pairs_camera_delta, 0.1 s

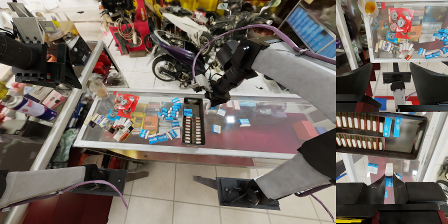R 200 -38 491, -34 48 81, 0 -86 51, 15. L -328 -90 342, 7 1 100, 100 5 -7, 87. Camera 550, -2 -48 -88

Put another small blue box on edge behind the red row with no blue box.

R: position x=-47 y=+1 z=-16 rotation rx=+1.3 ry=+2.4 rz=+5.2 grip=-15 | L: position x=+0 y=+0 z=+0 rotation rx=+0.1 ry=+0.0 rz=+0.1
